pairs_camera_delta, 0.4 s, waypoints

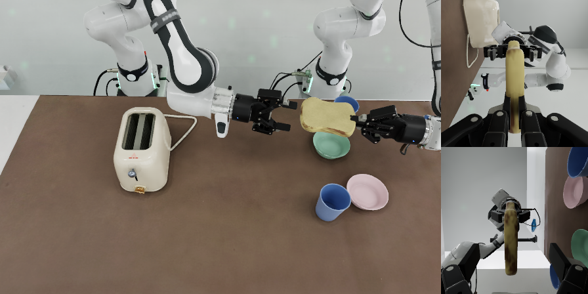R 195 -79 857, 97 19 -11, -2 58 81, 87. L 348 -69 842, -98 -17 13, -1 -58 -81, 11. Camera 884, 1 -59 -81

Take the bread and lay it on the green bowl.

R: position x=-42 y=-22 z=-2 rotation rx=-0.4 ry=-0.4 rz=-1.6 grip=+1 | L: position x=+37 y=+2 z=+59 rotation rx=-1.6 ry=+3.6 rz=-3.6 grip=-10
